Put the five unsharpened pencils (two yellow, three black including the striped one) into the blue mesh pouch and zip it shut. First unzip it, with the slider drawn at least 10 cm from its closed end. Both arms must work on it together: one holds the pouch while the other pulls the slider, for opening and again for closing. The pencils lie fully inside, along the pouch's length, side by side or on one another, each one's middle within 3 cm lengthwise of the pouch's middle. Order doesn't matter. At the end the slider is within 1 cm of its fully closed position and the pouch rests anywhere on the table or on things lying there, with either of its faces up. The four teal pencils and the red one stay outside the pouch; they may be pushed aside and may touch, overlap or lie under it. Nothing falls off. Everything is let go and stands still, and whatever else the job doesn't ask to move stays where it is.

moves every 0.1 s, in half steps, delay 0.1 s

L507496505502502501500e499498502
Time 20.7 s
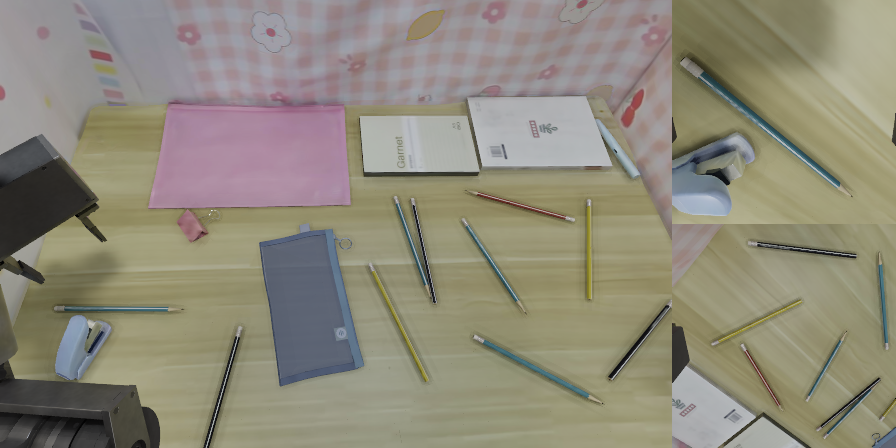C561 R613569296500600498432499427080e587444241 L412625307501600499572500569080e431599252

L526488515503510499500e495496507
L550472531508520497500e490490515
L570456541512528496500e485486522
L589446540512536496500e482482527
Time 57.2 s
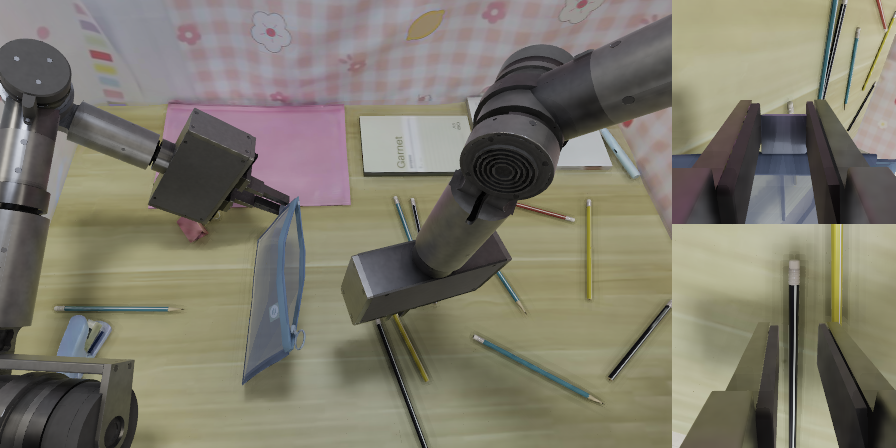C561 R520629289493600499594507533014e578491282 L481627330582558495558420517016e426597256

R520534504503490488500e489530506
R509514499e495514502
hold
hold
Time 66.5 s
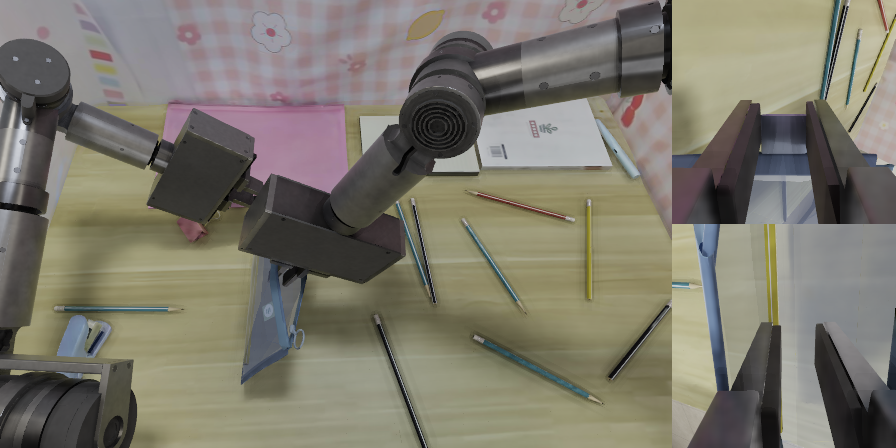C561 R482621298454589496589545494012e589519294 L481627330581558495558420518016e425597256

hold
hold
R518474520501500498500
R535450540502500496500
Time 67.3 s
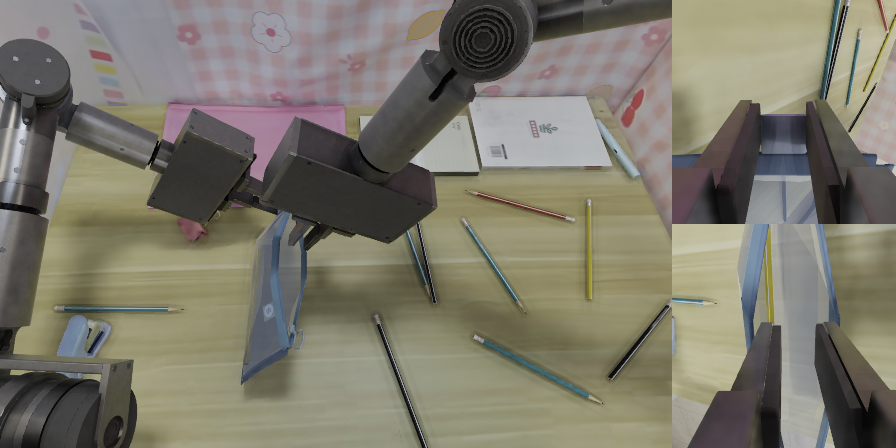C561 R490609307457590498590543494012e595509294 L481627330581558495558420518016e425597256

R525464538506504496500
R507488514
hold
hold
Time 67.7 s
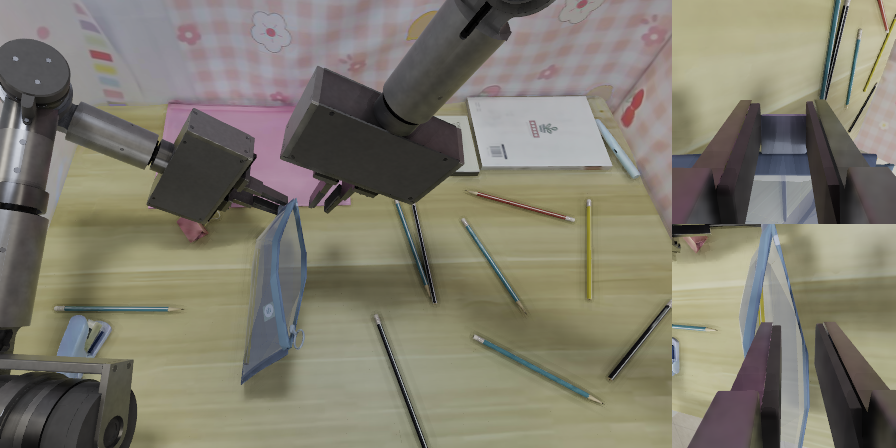C561 R495603315460591502591540493012e597503293 L481627330581558495558420518016e425597256

hold
R510520485500494496500e497508501
R534566447499482480500e484530502
R564612407500468463500e469554502
R577632389503458456500e457568500
R579622396506456457500e454570496
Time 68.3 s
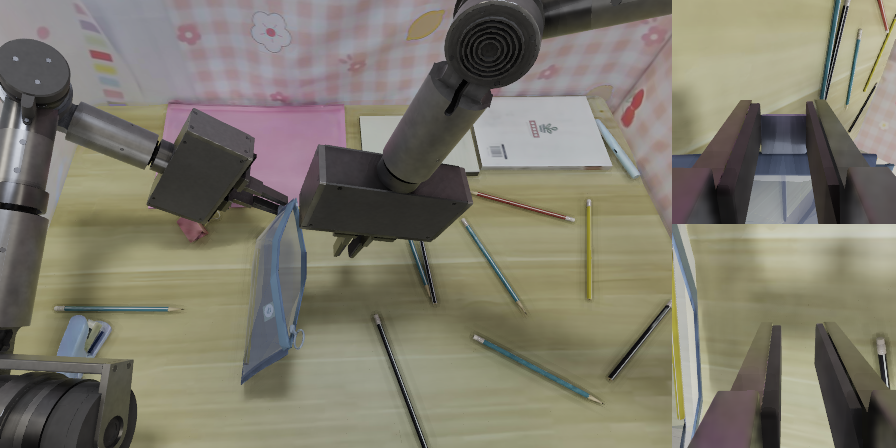C561 R505618303478597498597522509012e593509294 L481627330581558495558420518016e425597256

R565592419507462466500e462562493
R538554449504476480500e474542494
R513522477501492492500e488518497
R500504494
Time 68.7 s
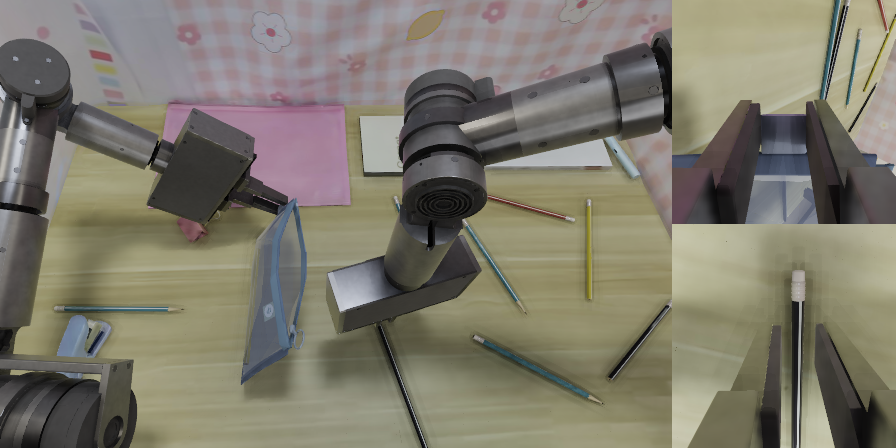C561 R516635289499600500595501531012e587520293 L481627330581558495558420518016e425597256

hold
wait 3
R503512477e493494497
R515536431502500501500e478484491
R538554395e467474485
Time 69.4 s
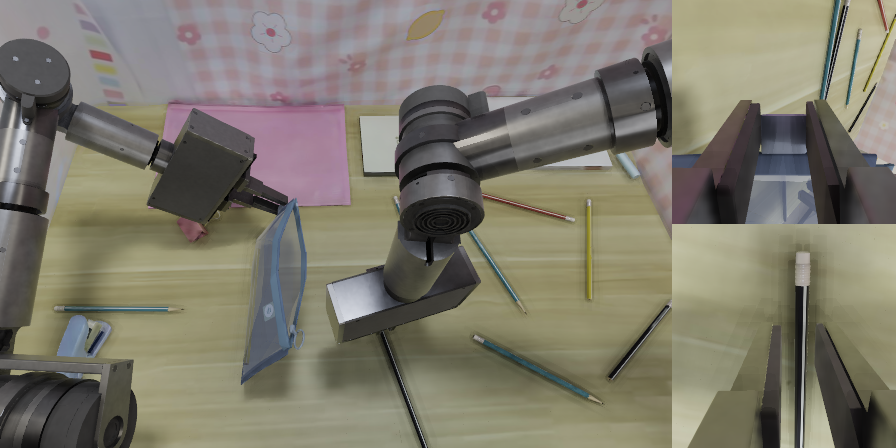C561 R517637284499600500595501530012e585520292 L481627330581558495558420518016e425597256

R546546408499498497500e471478486
R529520460e486488492
R507504492
hold
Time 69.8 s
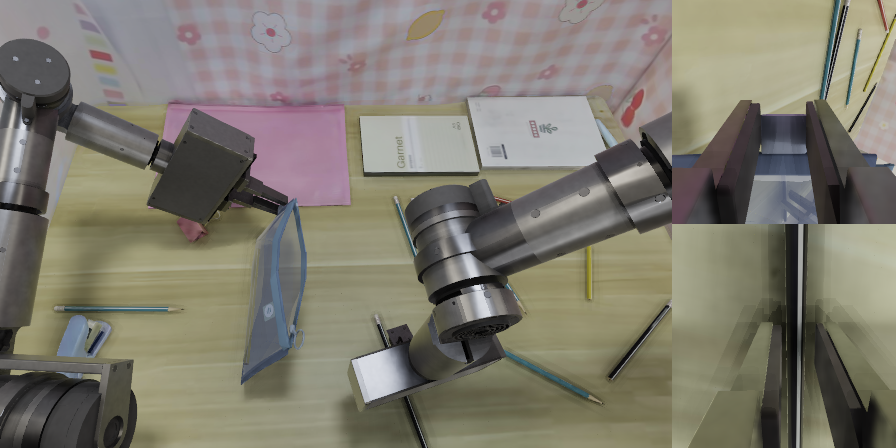C561 R523644270500600500595500530012e581517290 L481627330581558495558420518016e425597256

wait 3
R501500503
hold
R499502502
R500504500e512522507
Re516526509
R499504497
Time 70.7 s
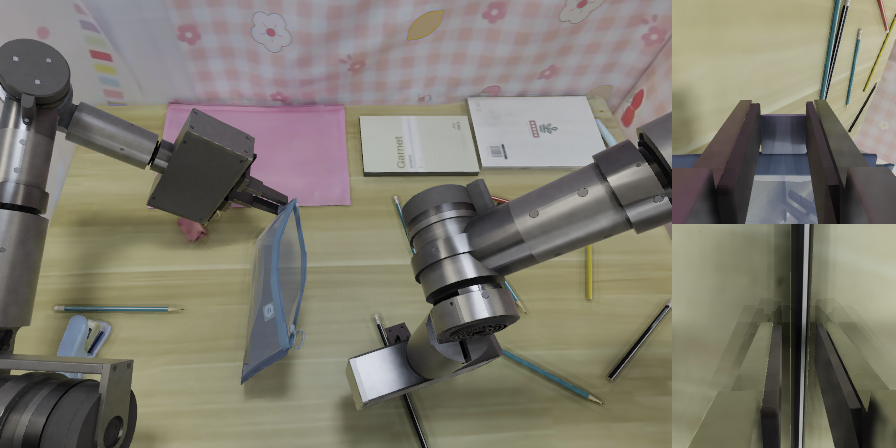C561 R522644271500600501595500531012e581518290 L481627330581558495558420518016e425597256

R500504500
R500504500
hold
R500502500e513522505
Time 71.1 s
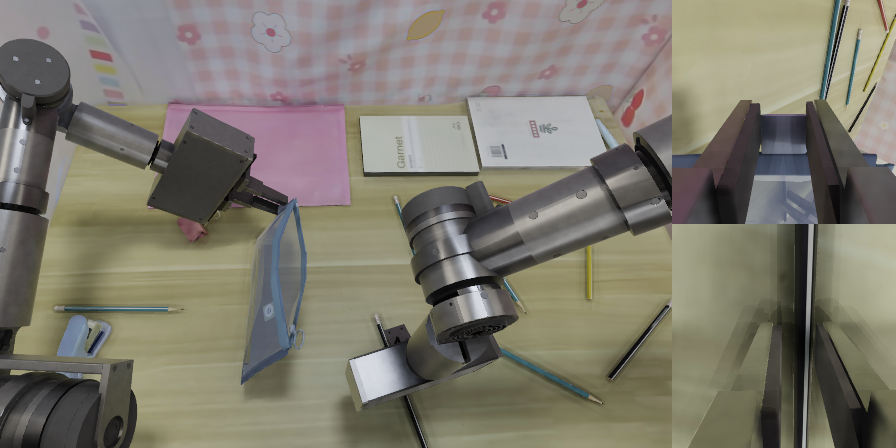C561 R522645271500600500595500530012e583520291 L481627330581558495558420518016e425597256

R501504498e517528507
R498504495
R501504498
hold
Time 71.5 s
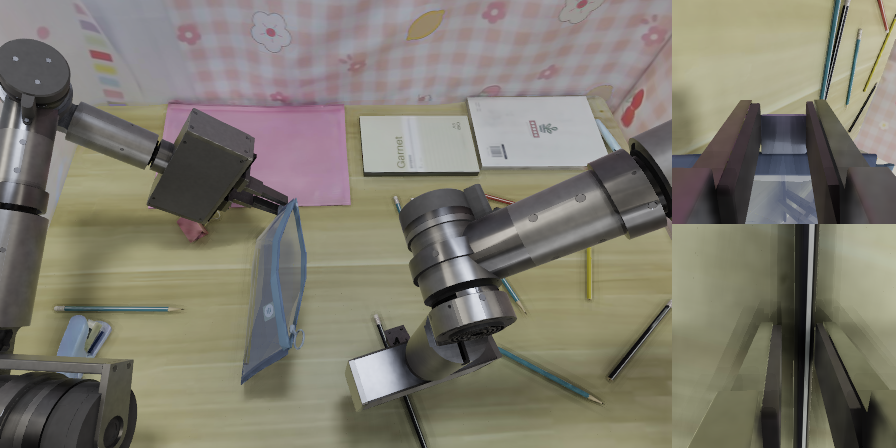C561 R522646271500600500595500531012e584524292 L481627330581558495558420518016e425597256

R500504500
Re511522505
R500502500e513526505
R500504496
R501504498
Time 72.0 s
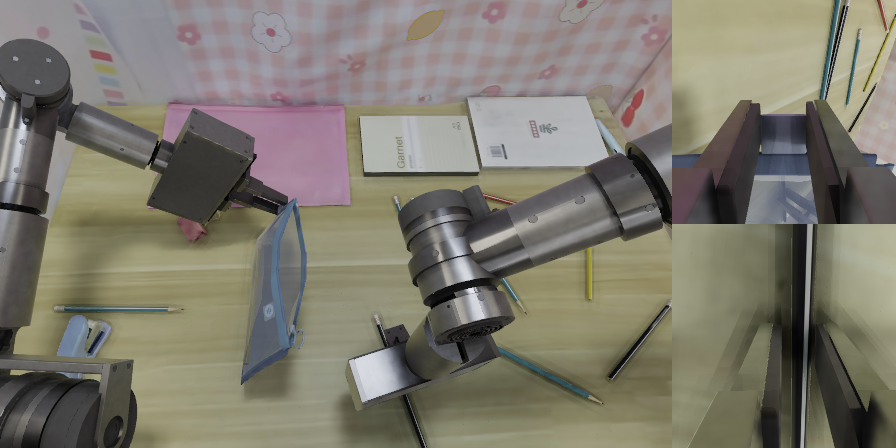C561 R522646271500600500595500531012e586527293 L481627330581558495558420518016e425597256

R500500500
hold
R500498500
hold
R500500500500500500489
R500500500500500500489
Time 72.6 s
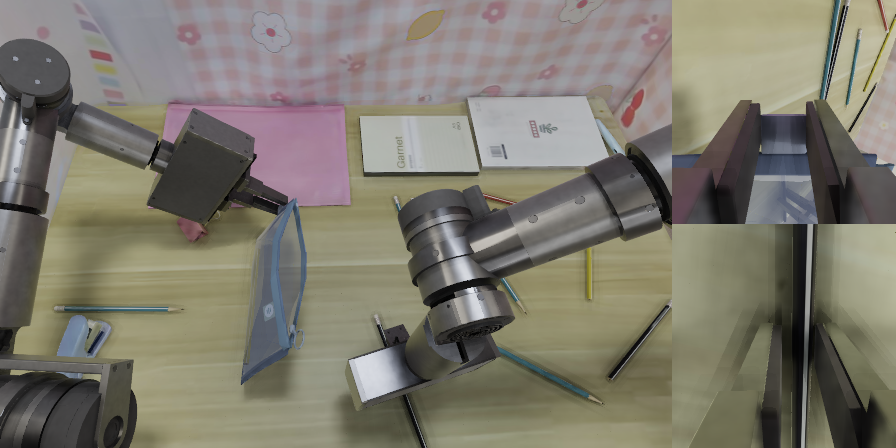C561 R522646271500600500595500530009e586527293 L481627330581558495558420518016e425597256

R500500500500500500495
R502500501500500500495
R500500500500500500495
R500476500
R500450500
R498464504
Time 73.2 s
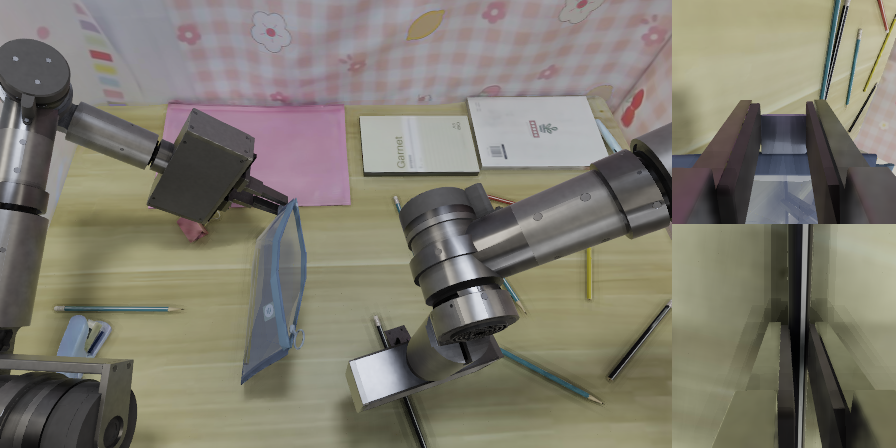C561 R522643270500600500595500531006e586526293 L481627330581558495558420518016e425597256

R498488504
hold
hold
R481474536499508508495
R464450572500518517495
